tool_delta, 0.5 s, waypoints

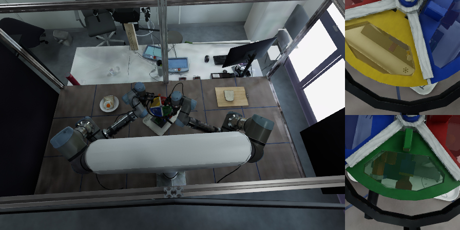R 27 1405 670, -1 100 1, 47 -1 88, 10. L -254 1403 748, -1 100 1, -6 1 -100, 10. Camera 1651, 0 91 42, 100 0 0

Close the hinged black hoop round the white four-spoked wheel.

R513513498500500489490 L512486497501500512490
